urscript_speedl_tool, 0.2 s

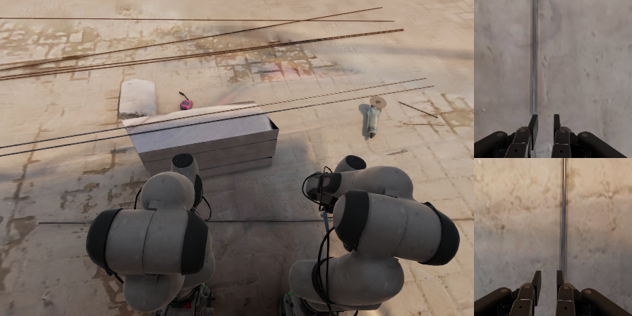R 402 1101 505, -2 100 0, 1 0 -100, 22. L -163 1088 503, -1 100 2, -4 -2 100, 22. Camera 1209, 2 82 57, 100 -2 0

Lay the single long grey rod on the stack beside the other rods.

speedl(in_tool([0.115, 0.089, 0.133, -0.01, 0.00, 0.02]), a=5) # right
rq_move(192) # right
speedl(in_tool([-0.082, -0.058, 0.140, 0.04, -0.01, 0.06]), a=5) # left
rq_move(193) # left
